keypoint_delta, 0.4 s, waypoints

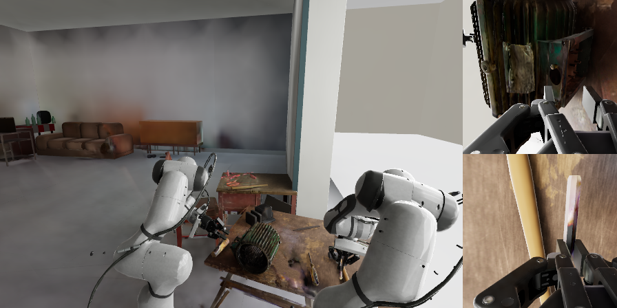R 507 752 976, -8 100 6, -93 -9 36, 13. L -30 722 1191, 86 42 -29, -38 91 19, 37. Camera 840, 0 22 98, 100 0 0

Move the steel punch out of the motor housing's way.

R586492454487500505510502495 L500500500499504501502496499
